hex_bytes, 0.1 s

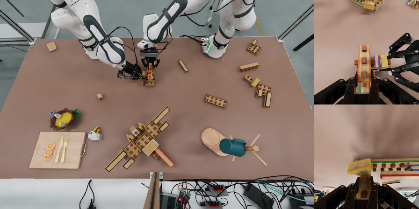R -122 855 546, 71 70 -6, 8 1 100, 32. L -62 826 577, -3 86 -50, -100 0 7, 32. Camera 939, -2 94 34, 100 2 0

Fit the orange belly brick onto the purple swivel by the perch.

800800800800800800FFF7FF80B800800800800FFF
